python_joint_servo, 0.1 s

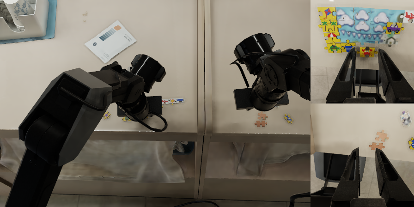R joints 26 138 -97 42 -3 16, 404 -148 72, 20 3 -98, 14 -99 0, 18. L joints -30 144 -92 29 4 -34, 397 120 25, 20 1 -98, 8 -100 1, 27. Camera 18 -7 862, 44 11 -89, 7 -99 -8
right.servo_j([0.449, 2.409, -1.691, 0.725, -0.053, 0.285])
right.gripper.move(0.018)
left.servo_j([-0.519, 2.516, -1.602, 0.504, 0.067, -0.601])
left.gripper.move(0.027)

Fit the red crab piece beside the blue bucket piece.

left.servo_j([-0.514, 2.519, -1.585, 0.485, 0.067, -0.597])
left.gripper.move(0.022)
